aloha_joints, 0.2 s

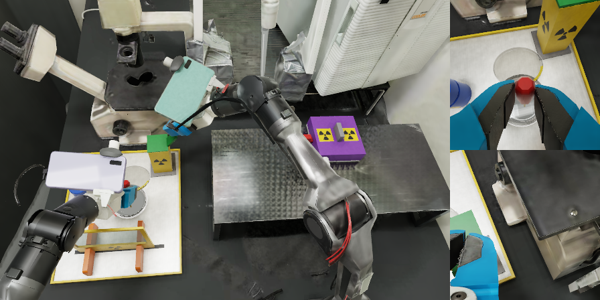R joints 23 111 -112 33 59 88, 469 53 184, 34 58 -74, 86 -50 -1, 0. L joints -16 67 -54 7 41 128, 350 178 98, 59 -15 -80, -24 -97 0, 21. Camera -3 10 856, 50 -12 -86, -14 -99 6
[-0.284, 1.176, -0.941, 0.120, 0.722, 2.226, 0.14, 0.408, 1.932, -1.960, 0.580, 1.030, 1.530, 0.00]

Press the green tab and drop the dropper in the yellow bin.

[-0.293, 1.180, -1.105, 0.110, 0.881, 2.239, 0.10, 0.402, 1.903, -1.863, 0.619, 0.964, 1.459, 0.00]
